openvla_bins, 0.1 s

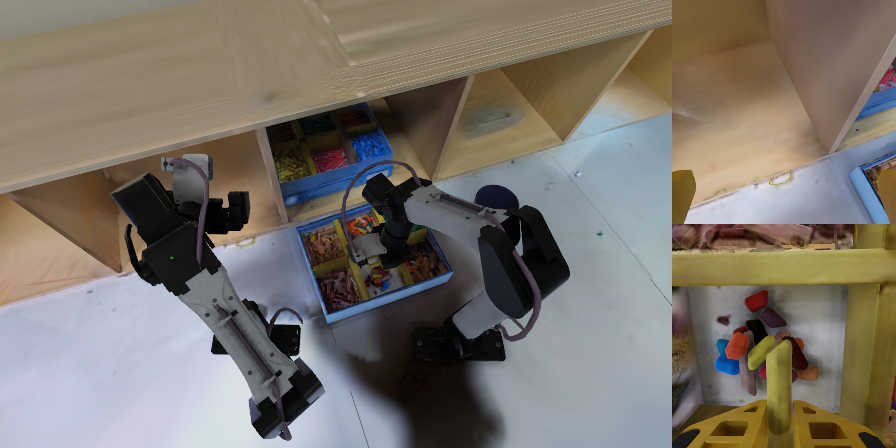R 115 88 871, -12 60 79, -33 -78 53, 10. L -231 -51 670, 1 -45 89, 100 1 0, 94. Camera 872, -2 -50 -87

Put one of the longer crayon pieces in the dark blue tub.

128 128 125 127 128 128 13 128 128 128 128 128 128 255
